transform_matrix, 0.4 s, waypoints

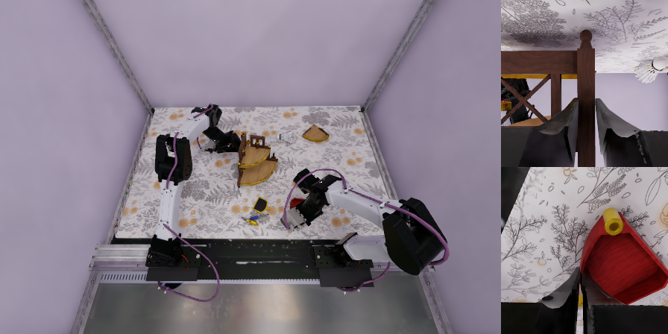R 149 -192 21, -15 21 -97, 82 58 0, 4. L 431 65 80, -14 -63 -77, 98 -20 -1, 18. Camera -121 10 858, 51 2 -86, 1 -100 -2
right matrix: -0.559 0.816 -0.149 0.149 0.788 0.579 0.212 -0.192 0.259 0.001 -0.966 0.021; gripper: 0.004
left matrix: 0.143 0.980 -0.135 0.431 0.754 -0.196 -0.627 0.065 -0.641 -0.013 -0.767 0.080; gripper: 0.018

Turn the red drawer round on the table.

right matrix: -0.557 0.816 -0.158 0.150 0.790 0.578 0.203 -0.192 0.257 -0.011 -0.966 0.022; gripper: 0.017
left matrix: 0.141 0.981 -0.135 0.431 0.754 -0.195 -0.627 0.065 -0.641 -0.013 -0.767 0.080; gripper: 0.000
